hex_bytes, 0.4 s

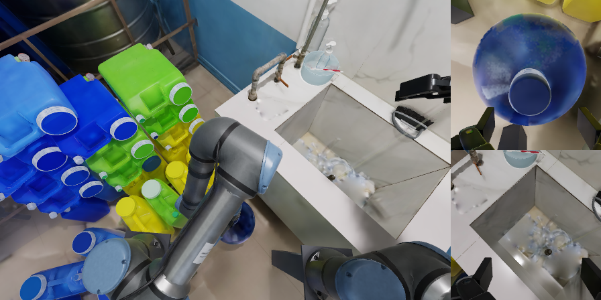R 391 354 275, 5 89 45, 100 -1 -9, 88. L -9 1075 126, 0 100 0, 43 0 90, 81. Camera 1156, -4 91 42, 100 4 0

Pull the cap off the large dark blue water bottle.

8008008008008008000037FE7E4A298008017F3118
